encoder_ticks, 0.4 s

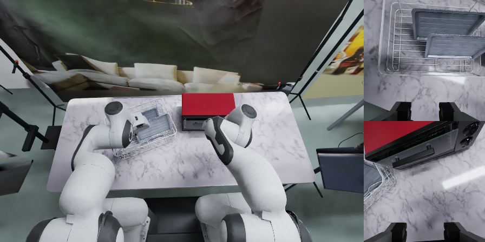R joints 1 -35 -10 -162 16 131 44, 349 -233 287, 11 29 -95, -26 -92 -31, 37. L joints 1 -32 -4 -158 -5 130 22, 363 195 296, 8 -3 -100, 38 -92 6, 28. Camera -113 -40 1241, 50 -2 -87, -4 -100 0
2062,1651,1935,210,2228,3533,2546,37,2055,1678,2002,246,1994,3532,2302,28

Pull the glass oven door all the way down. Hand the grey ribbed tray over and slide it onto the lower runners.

2163,1738,1801,198,2485,3660,2428,38,2094,1810,1928,308,1966,3620,2046,30
